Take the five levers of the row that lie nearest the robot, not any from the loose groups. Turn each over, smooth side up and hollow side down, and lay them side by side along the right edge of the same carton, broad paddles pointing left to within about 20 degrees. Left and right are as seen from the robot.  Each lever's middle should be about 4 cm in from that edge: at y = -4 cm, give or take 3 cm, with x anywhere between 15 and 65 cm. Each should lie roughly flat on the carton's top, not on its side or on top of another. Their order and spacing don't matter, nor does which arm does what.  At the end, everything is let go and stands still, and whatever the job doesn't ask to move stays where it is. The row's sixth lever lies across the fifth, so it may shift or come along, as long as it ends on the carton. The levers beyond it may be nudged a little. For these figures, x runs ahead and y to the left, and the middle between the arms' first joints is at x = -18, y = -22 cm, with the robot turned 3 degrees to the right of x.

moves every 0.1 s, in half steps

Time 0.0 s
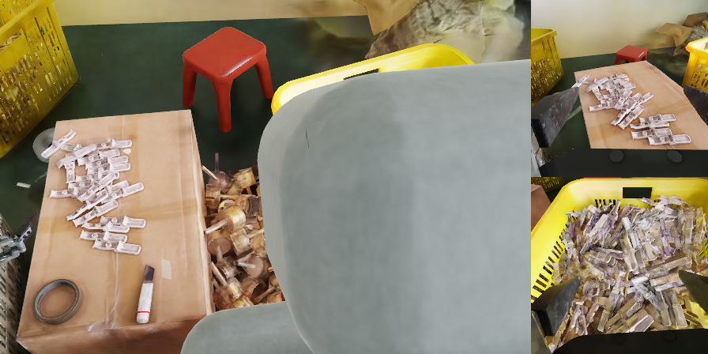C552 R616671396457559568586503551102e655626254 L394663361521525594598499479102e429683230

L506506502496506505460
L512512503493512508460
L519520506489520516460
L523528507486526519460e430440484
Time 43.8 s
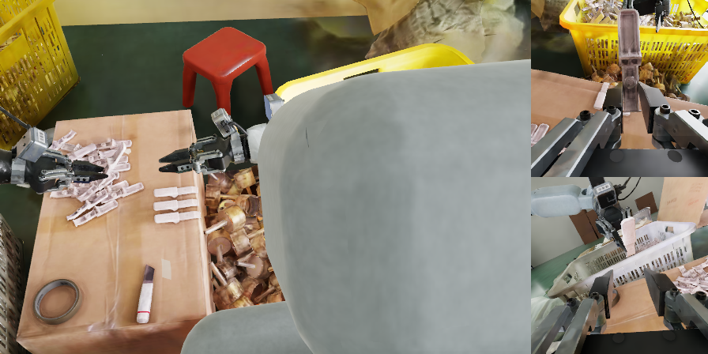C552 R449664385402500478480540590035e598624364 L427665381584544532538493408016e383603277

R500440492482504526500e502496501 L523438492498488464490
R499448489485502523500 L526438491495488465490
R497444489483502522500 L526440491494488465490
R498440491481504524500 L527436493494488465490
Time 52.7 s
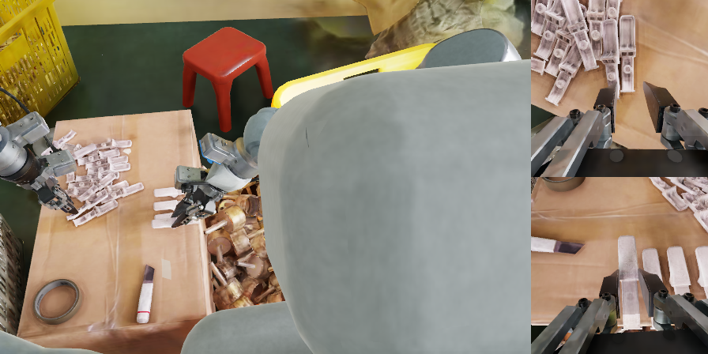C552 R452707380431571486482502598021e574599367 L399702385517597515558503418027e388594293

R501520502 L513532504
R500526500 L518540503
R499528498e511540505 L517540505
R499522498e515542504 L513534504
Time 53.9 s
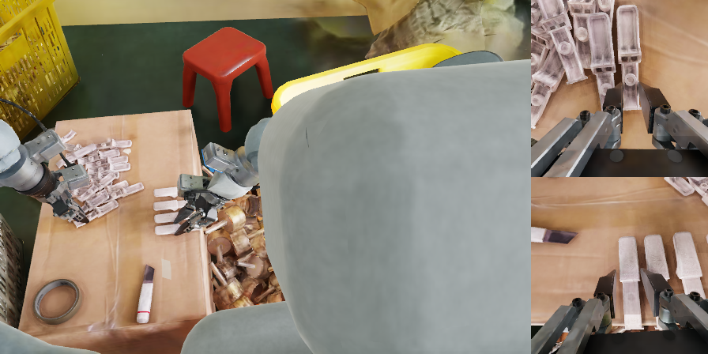C552 R452713381431571486482503598028e577608368 L402713386518597515557503418016e389598297

L504498501
R500484500497500503500 L506486502501500496490
R500468500496502507500 L506472502504498493490
R501444502489504518508 L512444501512494481490
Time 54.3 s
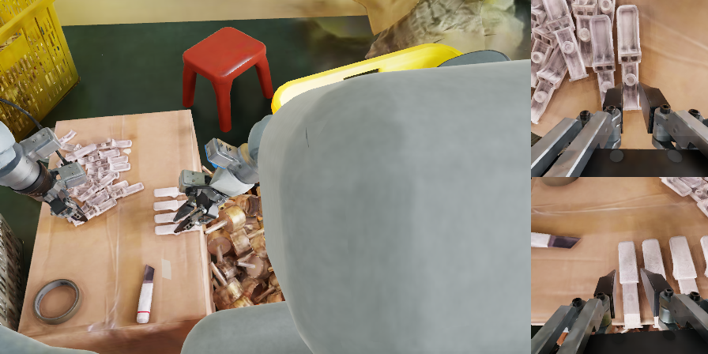C552 R452709380428568484483505598029e580608368 L402710386521596517558502419016e388598294

R500428500481504528508e562528495 L521422500519492470490
R503426505479506529506e565538492 L523414500522490467490
R502430501477506529500 L531414501521492464490
R498426499476506531500 L536414498521494464490
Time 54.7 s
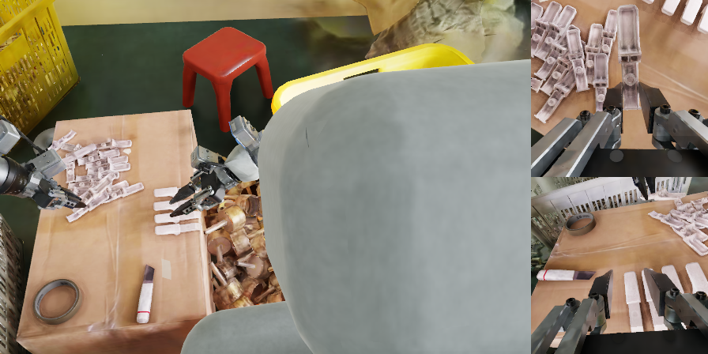C552 R452693381415548478484517597035e591614366 L406694385541585532564498423016e383601278

R499428502476506531500 L534416497518494466490
R499430502479506529500 L537416494516496465490
R499430504479506529500e523514494 L539416495518496466490
R499428502479504529500e516512494 L539418495516496465490
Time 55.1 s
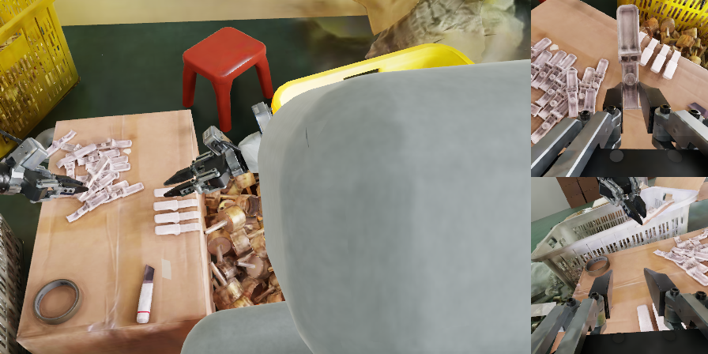C552 R451677381406524476483529594035e598619364 L413678383559568543566490425016e382606267

R501434502480504527500 L542420491515498463490
R500432506477506529500 L542420493515498463490
R498430506477506529500 L540424491513498464490
R496430505479506529500e502510499 L545424490511498464490
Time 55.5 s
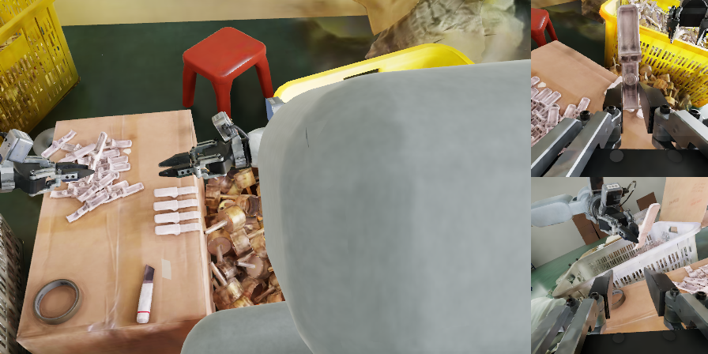C552 R450662382402499478479540589035e601624363 L422663382574546550564479426016e382610260

R497430503479506529500e498502501 L545426488511498464490
R495436496480504527500 L548428487509500463490
R493432494479504529500 L550428487507500462490
R493436496479504529500 L550430487507500462490
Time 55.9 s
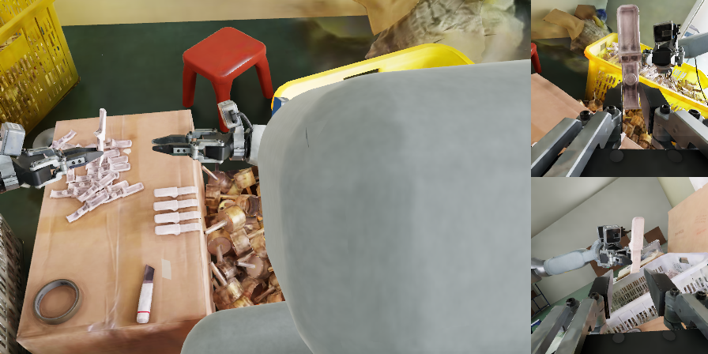C552 R449647383404476484474548584035e600627363 L431647380582521553557466425016e382613256

R493440496477504529500e480508505 L550432487505500462490
R491448495477504529500e471506508 L548442491502500463490
R489462488481502528500 L546448493500500463490
R490470493479504529500 L541458495499500462490
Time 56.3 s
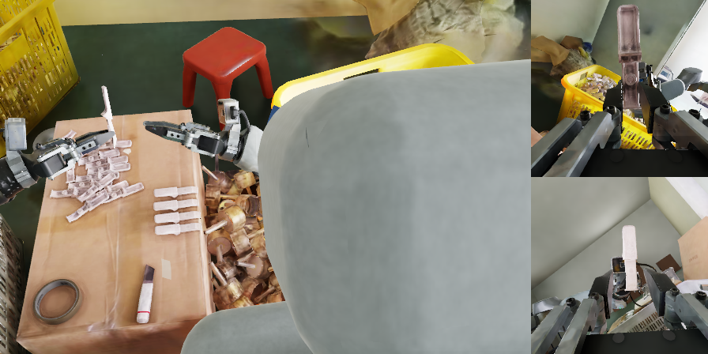C552 R448635383412453493465554577035e596632363 L440635379584496554546452425016e382614254

R491474495477504529500e462534501 L538468497499498462490
R493486496487502517500e474508505 L526486497498500479490
R492502491 L514500496
R498502501 L502496499
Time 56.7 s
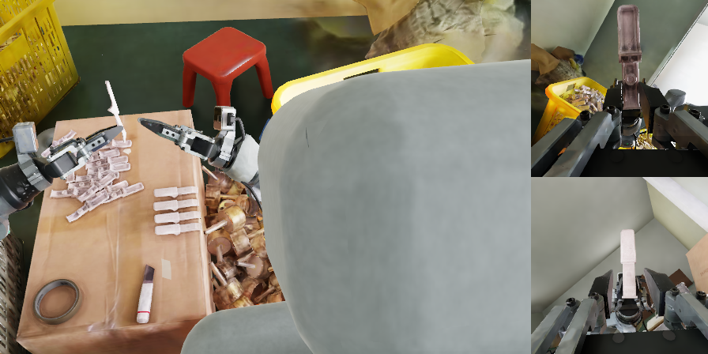C552 R446632382417444499461556573035e592636363 L444632379583486555540446426016e382613255

L500496500
L502494501
L502496499
L500496500
L500496500
L500496500
L500496500
L500496500
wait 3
R483484501
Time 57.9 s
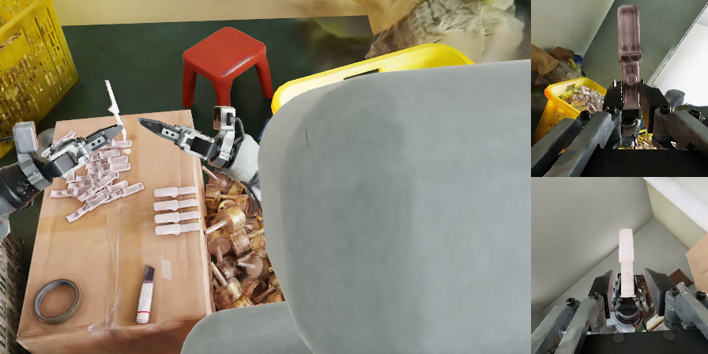C552 R446632382417444499461556573035e591635364 L444632378583486554540446426016e382613255

R464470502498500499500
R458464500e464460517
R464468502498498499500e464456515
R473482498
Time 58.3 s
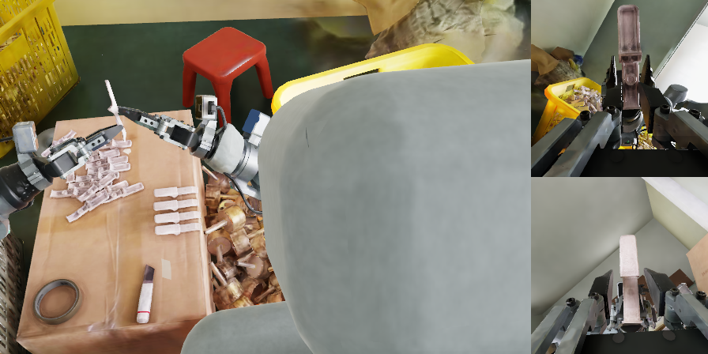C552 R438626383417444499461557572035e585629366 L444632378583486554540446426016e382613255

R483490501499500498500
R491496502499500498464
R497498497500500500464
R499500498500500500476
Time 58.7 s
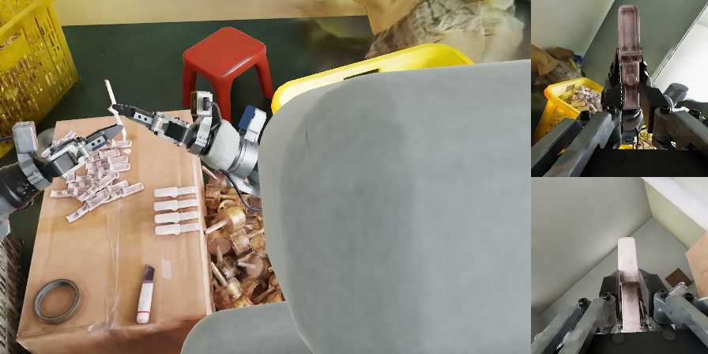C552 R437625383416445499462558572021e584628366 L444632378583486554540446426016e382613255

R499500498500500500479e498492501
R499502498498500499479
R499502498498500499479
L501500498499500502514
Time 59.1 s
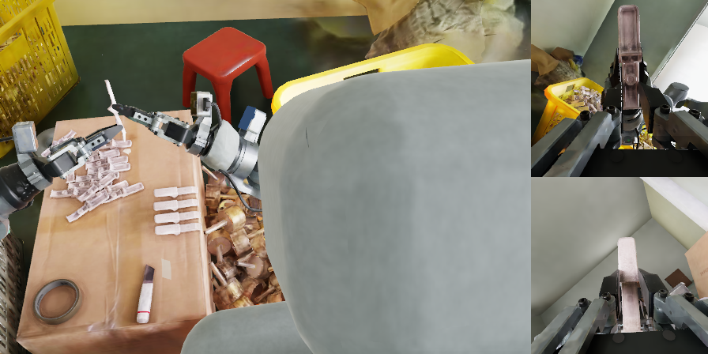C552 R437625383416445500462558572021e583627366 L444632378583486555540446426017e382613255

L501500498499500502512
L502498501500500500510
hold
hold
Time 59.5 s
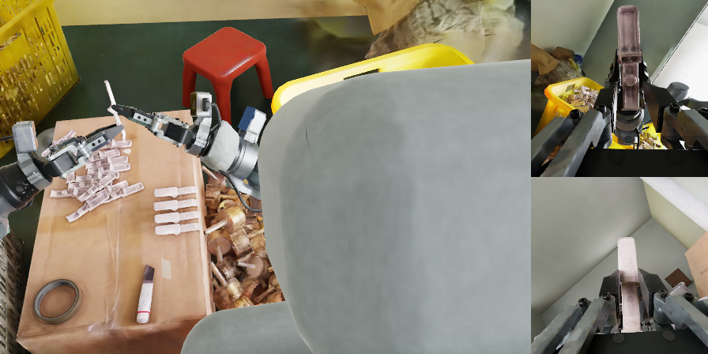C552 R437625383416445500462558572021e584627366 L444632378583486554540446426027e382613255

hold
hold
R504502499503498497490 L488504490500500500540
R508504500507498492490 L478506483500500500540
R512514503516496482490 L464508465500500500540
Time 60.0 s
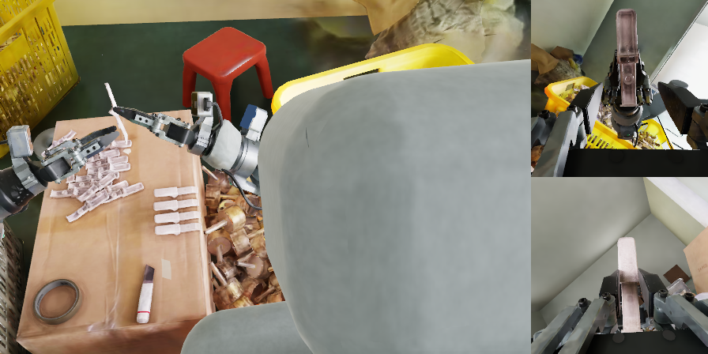C552 R437626382414449497463558573021e585624367 L441633375583486554539446426063e382615252

R512524501522494473490 L458508450500500500540
R515538500523496471490 L453508447500498500532
R515546498523496471490 L455506445500498500519
R515560492521494471490e509446498 L466502459500498500506
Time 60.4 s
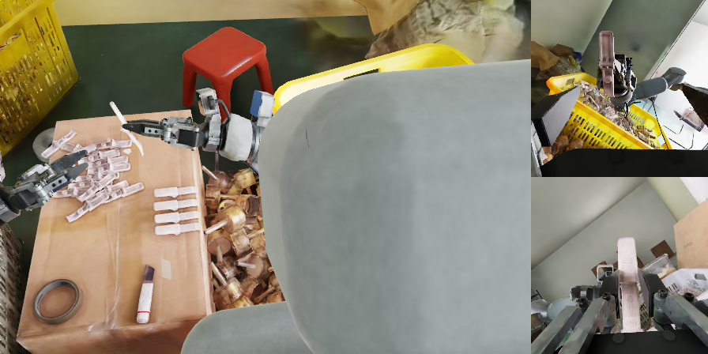C552 R440636381406469486471552580021e588613367 L433635365583487554540446426100e385620241

R517566492523496471490 L475502472
R514546496514498481490 L486500483
R512544495511496484490 L492502493
R514560489516496480490
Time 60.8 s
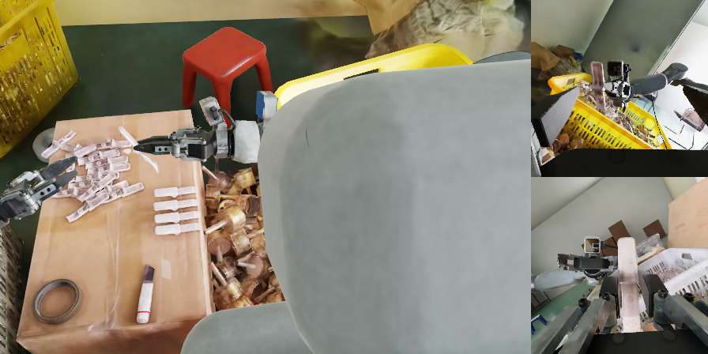C552 R443648379403486481477547585021e589607366 L431635362583486555540446426101e386622238

R512556493516498482490
R511552491516496482490e504490499
R510564488517494478490e502490499
R510550493513498483490
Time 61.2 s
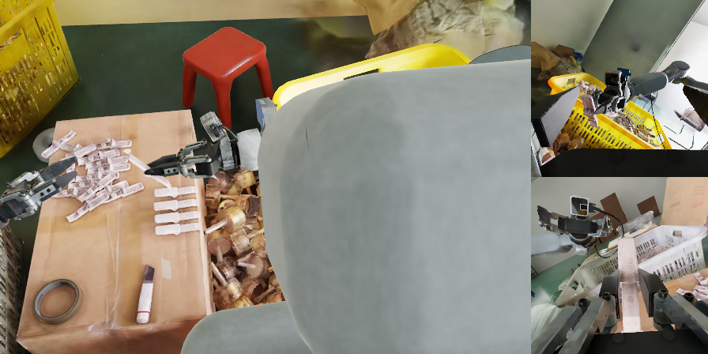C552 R445661377403502478481540590021e589604366 L431635362583486555540446426101e386622238

R510554493514498481490
R510564486517494478490
R509554490514496481490
R509556492514496481490e496492499
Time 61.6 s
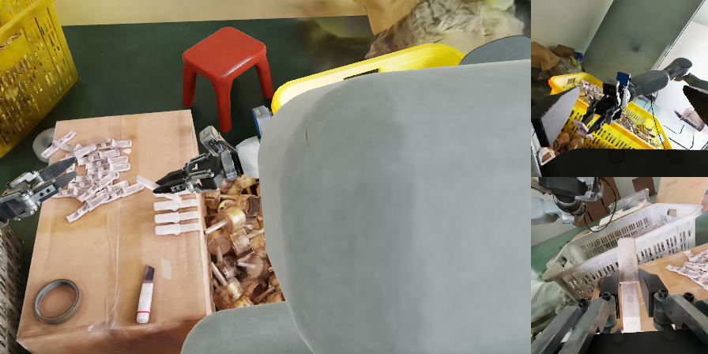C552 R448674376405518476483533593021e586600366 L431635362583487555540446426101e386622238

R512566489517494478490e494494500
R507550490513496483490
R508554488514496481490
R509566490517496478490
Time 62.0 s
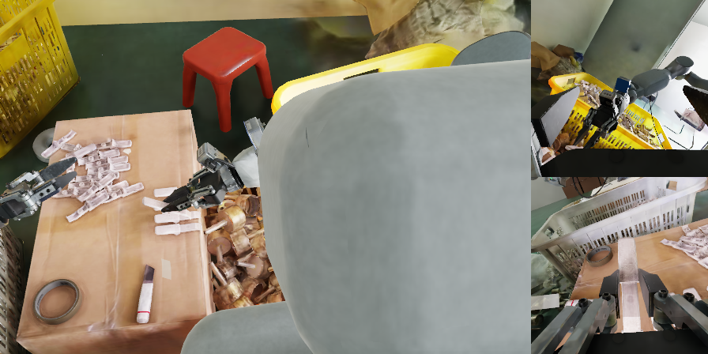C552 R450687374409534477485525596021e584598366 L431635362583487555540446426101e386622238

R507556490514496481490e491502502
R507556490516494480490e493504502
R506558493517496478490
R502540492511496484490
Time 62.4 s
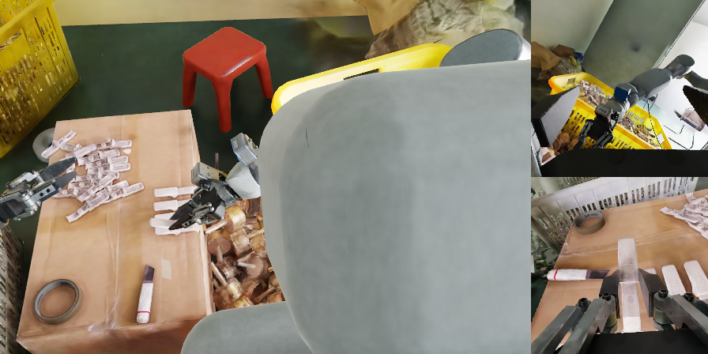C552 R452698373416549479485517597021e581598366 L431635362583487555540446426101e386622238

R504536495513496483490
R506542502517496478490e489500501 Le502512501
R502534494514494481490e497510503 Le502512499
R497520497512498487490
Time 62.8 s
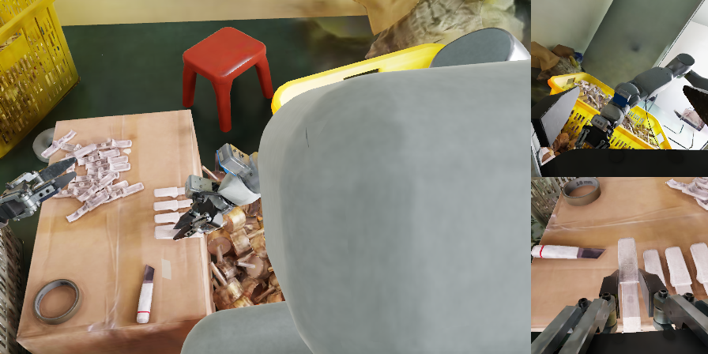C552 R453707373425563483484508598021e577597367 L431635361583486554540446426101e386624238

R499522498513498485490
R499518496513494485490
R501514502510496488490e501512502
R501512504506498493490e519532506
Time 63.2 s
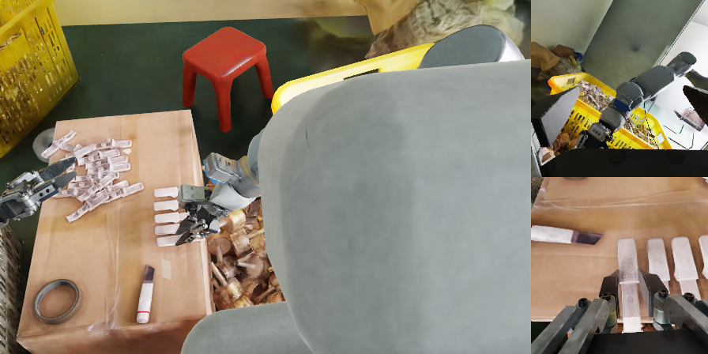C552 R454711372432572486482502598021e574596367 L431635362583486555540446426101e386624238

R495508503
R497510503
R500508506
R499506504e520530504
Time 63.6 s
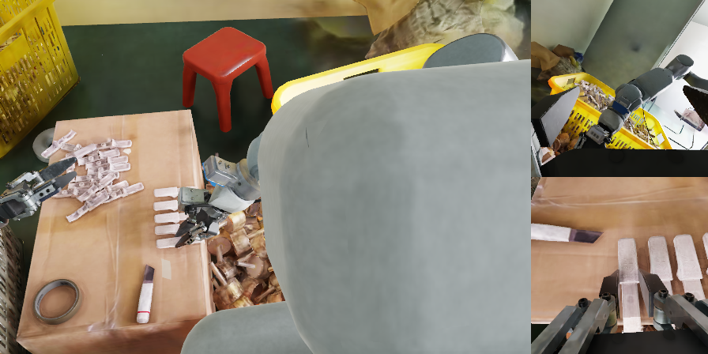C552 R454713372432572486482502598021e575600367 L431635362583486555540446426101e386624238

R499506504e522536504
R497500503
R499498504
R501498504
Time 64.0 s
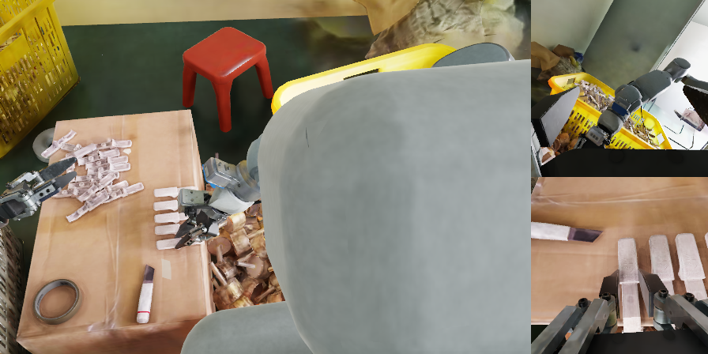C552 R453714372432572486482502598021e578604368 L431635362583487555540446426101e386624238

R501498504
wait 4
R500500500500500500514
R500500500500500500507
R500500500500500500506
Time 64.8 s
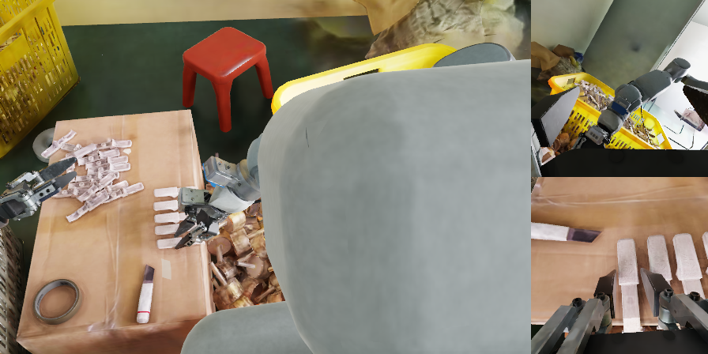C552 R453713372432572486482502598028e578604368 L431635362583487555540446426101e386624238

hold
hold
hold
R506482502
R512464503
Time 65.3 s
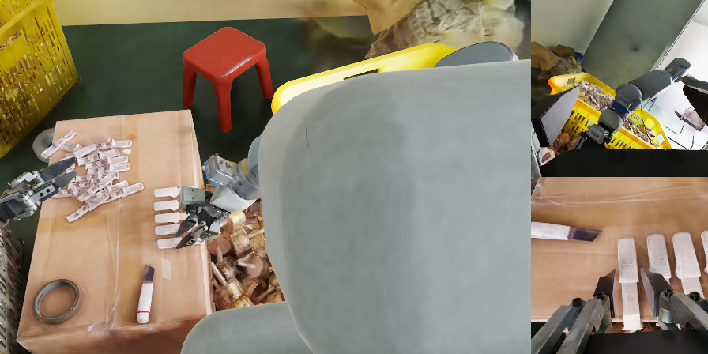C552 R455712373432572486482503598028e580603367 L431635362583487555540446426101e386624238

R527438506499500502540
R542424506499500502540e567466486
R555422512500500500540e576466483
R556424508499500502540
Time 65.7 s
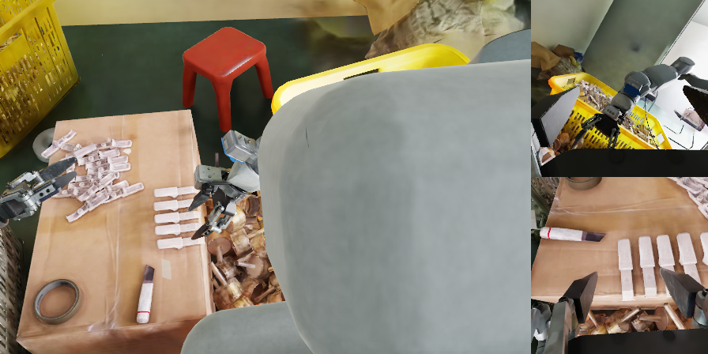C552 R464698375432571485483503598075e591597364 L431635362583487555540446426101e386624238

R554438509502500501532
R550450506502500501519
R529474502502500501506
R511494499
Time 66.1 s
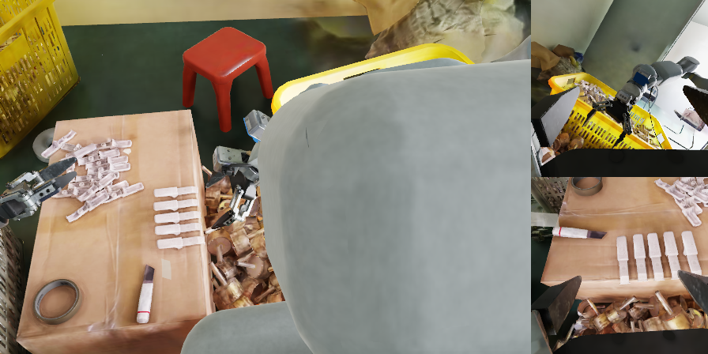C552 R472689377431571487483502599100e600591361 L431635362583487555540446426101e386624238

R502502494
hold
hold
hold
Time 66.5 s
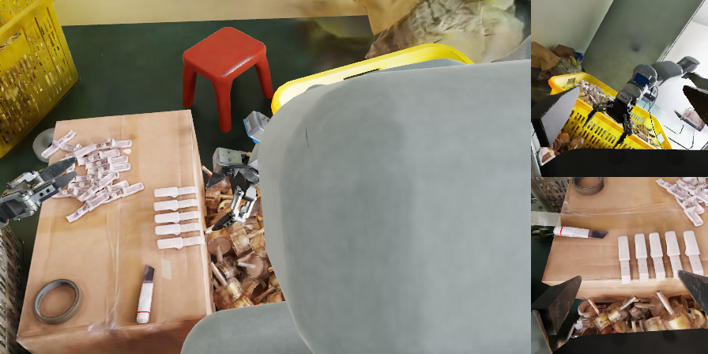C552 R472690376431571486483502599100e600591361 L431635362583487555540446426101e386624238

hold
hold
hold
hold
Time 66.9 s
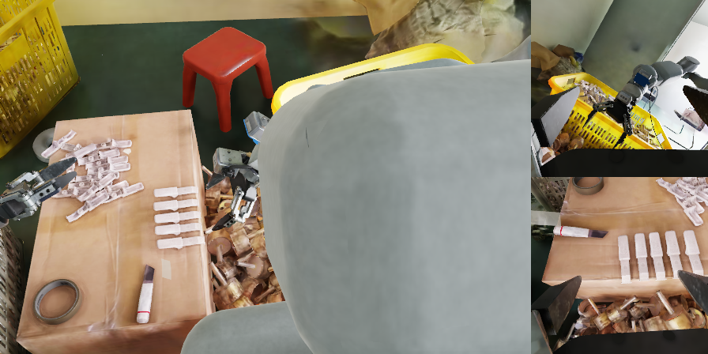C552 R472690376431571487483502599100e600591361 L431635362583487555540446426101e386624238

hold
hold
hold
hold
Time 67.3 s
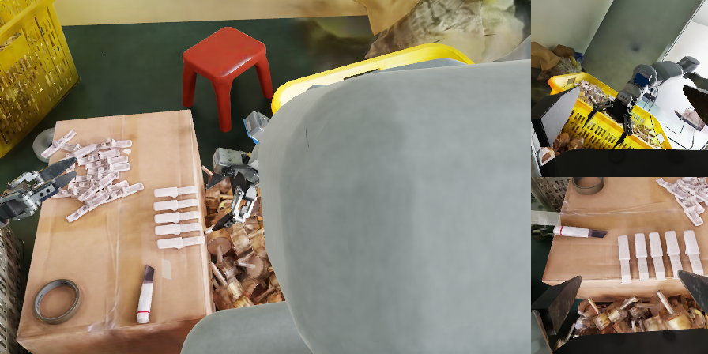C552 R472690376431571487483502599100e600591361 L431635362583487555540446426101e386624238

done
